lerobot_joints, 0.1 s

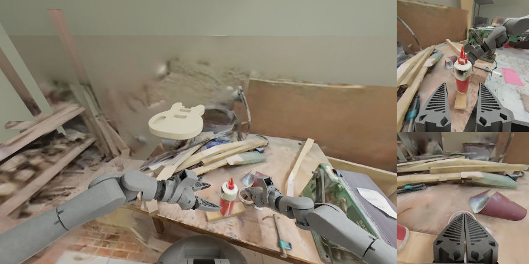R joints -84 -48 -17 -106 43 -28 -6, 382 -243 34, 70 23 -67, 32 -95 0, 0. L joints 71 55 30 -129 -29 33 -28, 252 -36 180, 27 -78 -57, -94 -33 0, 99. Base. Camera -111 25 740, 84 0 -55, 0 -100 0
{"right_j1.pos": -84.3, "right_j2.pos": -47.6, "right_j3.pos": -16.8, "right_j4.pos": -106.1, "right_j5.pos": 43.0, "right_j6.pos": -28.0, "right_j7.pos": -5.8, "right_grip.pos": 0, "left_j1.pos": 71.1, "left_j2.pos": 55.3, "left_j3.pos": 29.9, "left_j4.pos": -129.0, "left_j5.pos": -29.2, "left_j6.pos": 32.8, "left_j7.pos": -27.9, "left_grip.pos": 83, "forward.pos": 0.0, "left.pos": 0.0, "turn_left.pos": 0.0}

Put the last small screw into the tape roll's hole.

{"right_j1.pos": -84.0, "right_j2.pos": -47.2, "right_j3.pos": -17.4, "right_j4.pos": -105.2, "right_j5.pos": 42.5, "right_j6.pos": -27.6, "right_j7.pos": -5.5, "right_grip.pos": 0, "left_j1.pos": 71.1, "left_j2.pos": 55.3, "left_j3.pos": 29.9, "left_j4.pos": -129.0, "left_j5.pos": -29.2, "left_j6.pos": 32.8, "left_j7.pos": -27.9, "left_grip.pos": 83, "forward.pos": 0.0, "left.pos": 0.0, "turn_left.pos": 0.0}
